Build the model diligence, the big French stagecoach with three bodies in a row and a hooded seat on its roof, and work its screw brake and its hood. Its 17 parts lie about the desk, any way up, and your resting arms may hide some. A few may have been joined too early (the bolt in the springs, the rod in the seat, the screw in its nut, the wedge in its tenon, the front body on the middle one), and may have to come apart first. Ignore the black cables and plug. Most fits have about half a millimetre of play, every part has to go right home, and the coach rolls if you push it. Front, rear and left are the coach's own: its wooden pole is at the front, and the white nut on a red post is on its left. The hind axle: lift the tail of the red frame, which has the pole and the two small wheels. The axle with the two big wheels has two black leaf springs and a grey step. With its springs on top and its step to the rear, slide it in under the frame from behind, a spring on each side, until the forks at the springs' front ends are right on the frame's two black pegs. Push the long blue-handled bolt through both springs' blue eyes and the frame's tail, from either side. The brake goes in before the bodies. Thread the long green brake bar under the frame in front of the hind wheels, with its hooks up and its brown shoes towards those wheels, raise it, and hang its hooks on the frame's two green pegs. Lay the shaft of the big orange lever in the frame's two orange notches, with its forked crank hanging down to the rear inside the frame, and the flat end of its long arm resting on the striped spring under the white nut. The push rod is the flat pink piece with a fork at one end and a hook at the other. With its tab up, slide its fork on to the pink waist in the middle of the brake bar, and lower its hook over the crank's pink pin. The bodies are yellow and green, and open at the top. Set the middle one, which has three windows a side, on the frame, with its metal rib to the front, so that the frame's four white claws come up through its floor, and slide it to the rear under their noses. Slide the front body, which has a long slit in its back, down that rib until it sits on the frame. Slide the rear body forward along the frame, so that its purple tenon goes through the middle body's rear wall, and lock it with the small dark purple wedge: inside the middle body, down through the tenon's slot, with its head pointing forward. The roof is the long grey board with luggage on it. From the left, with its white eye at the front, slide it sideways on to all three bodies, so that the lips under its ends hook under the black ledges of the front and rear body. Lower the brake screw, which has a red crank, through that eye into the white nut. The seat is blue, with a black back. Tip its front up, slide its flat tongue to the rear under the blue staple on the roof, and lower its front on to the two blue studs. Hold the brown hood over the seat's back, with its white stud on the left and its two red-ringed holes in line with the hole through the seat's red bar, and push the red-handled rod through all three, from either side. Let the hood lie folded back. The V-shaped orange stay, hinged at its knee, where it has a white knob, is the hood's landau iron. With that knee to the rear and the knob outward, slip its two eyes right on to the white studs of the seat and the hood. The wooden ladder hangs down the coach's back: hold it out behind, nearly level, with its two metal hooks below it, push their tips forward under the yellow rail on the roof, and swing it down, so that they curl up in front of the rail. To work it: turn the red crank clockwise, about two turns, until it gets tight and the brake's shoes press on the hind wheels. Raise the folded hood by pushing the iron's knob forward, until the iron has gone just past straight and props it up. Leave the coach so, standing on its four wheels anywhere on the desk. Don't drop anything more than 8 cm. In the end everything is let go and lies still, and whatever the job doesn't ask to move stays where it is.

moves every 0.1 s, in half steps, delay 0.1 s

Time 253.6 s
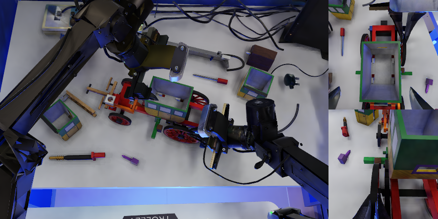C567 R530696315416549524527500596008 L514661336557582496473514405085

L522372497527498466500
L517374495525498467500
L511370488525498467500
L509368482525498467500
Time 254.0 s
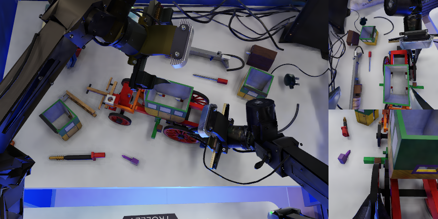C567 R531696315416549524527500596008 L518637334573568509478535409085

L502370479523500468500
L497370476523500468500
L490374469524498469500
L485374467523498468500
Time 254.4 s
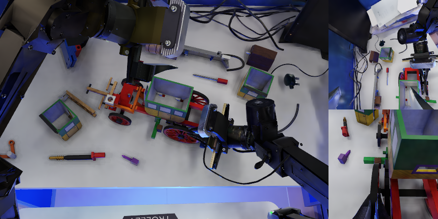C567 R531696315416549524527500596008 L517614329584551517486551415085

L480374462523500468500
L475376462523500468500
L468382460522498470500
L461382458521498468500
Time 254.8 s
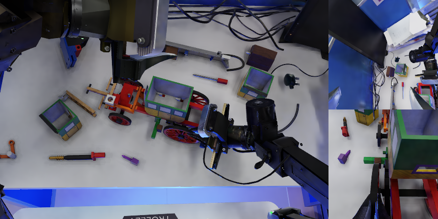C567 R531696315416549524527500596008 L513592321593531522496564424085

L455388456521498468500
L448390455521496468500
L435404468518490469500
L423416480515484468500
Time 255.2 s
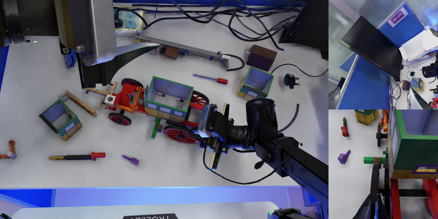C567 R531696315416549524527500596008 L503572311596510526510573432085

L438466515504480480500
L457510543496478489500
L470542564488478495500
L479526546491484497500
